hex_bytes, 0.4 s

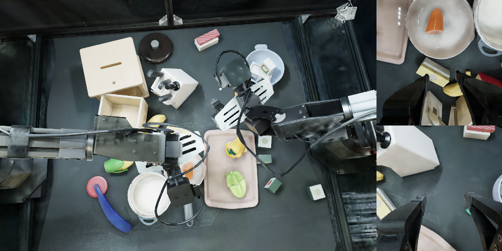R 93 586 229, -37 73 57, 81 -5 59, 51. L -30 613 88, 9 99 10, -94 12 -33, 37. Camera 714, 1 97 24, 100 -1 0

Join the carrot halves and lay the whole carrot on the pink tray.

6FC95582A72C669B1423E9CF6CB90B4F5845917640
